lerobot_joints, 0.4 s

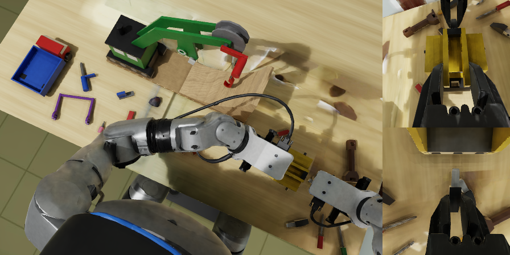R joints -17 -73 37 13 9 -10 53, 240 -266 43, 20 33 -92, 98 -6 20, 12. L joints -43 12 -53 0 -9 37 -37, 238 -148 95, 7 -85 -53, -98 5 -20, 28. Camera 107 -5 712, 19 9 -98, 43 -90 0
{"right_j1.pos": -16.6, "right_j2.pos": -73.3, "right_j3.pos": 37.5, "right_j4.pos": 13.0, "right_j5.pos": 9.3, "right_j6.pos": -10.0, "right_j7.pos": 53.5, "right_grip.pos": 15, "left_j1.pos": -43.2, "left_j2.pos": 12.1, "left_j3.pos": -52.9, "left_j4.pos": 0.0, "left_j5.pos": -9.2, "left_j6.pos": 36.5, "left_j7.pos": -37.5, "left_grip.pos": 33}

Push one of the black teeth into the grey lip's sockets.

{"right_j1.pos": -16.7, "right_j2.pos": -73.5, "right_j3.pos": 37.5, "right_j4.pos": 12.9, "right_j5.pos": 9.2, "right_j6.pos": -9.7, "right_j7.pos": 53.5, "right_grip.pos": 0, "left_j1.pos": -43.2, "left_j2.pos": 12.1, "left_j3.pos": -52.9, "left_j4.pos": 0.0, "left_j5.pos": -9.2, "left_j6.pos": 36.5, "left_j7.pos": -37.5, "left_grip.pos": 21}
